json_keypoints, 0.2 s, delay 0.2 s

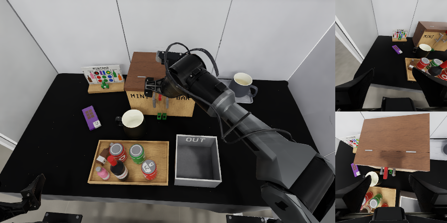R 387 -41 228, 52 19 -83, 9 -98 -17, 97. L 109 319 198, 84 7 -53, 10 -99 2, 99. Camera 21 -49 638, 57 1 -82, 2 -100 0
{"right": {"points": [324.0, -63.3, 327.2, 381.5, 16.9, 237.2, 392.1, -98.4, 217.8]}, "left": {"points": [7.3, 309.8, 261.9, 114.6, 259.7, 199.6, 102.7, 377.6, 197.0]}}

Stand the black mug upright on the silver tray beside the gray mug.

{"right": {"points": [298.9, -29.5, 294.0, 347.2, 55.1, 202.3, 361.9, -60.1, 180.0]}}
